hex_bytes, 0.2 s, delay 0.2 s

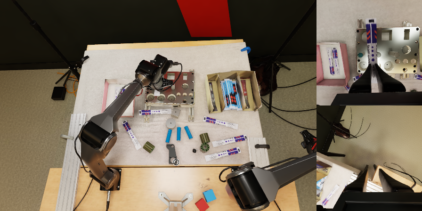R 506 792 126, 29 95 12, 39 0 -92, 28. L -72 814 431, -1 97 26, 100 2 -4, 8. Camera 955, -8 92 38, 100 8 0

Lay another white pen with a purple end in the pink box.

800800800800800800B5F8007B67D8800800800FFF
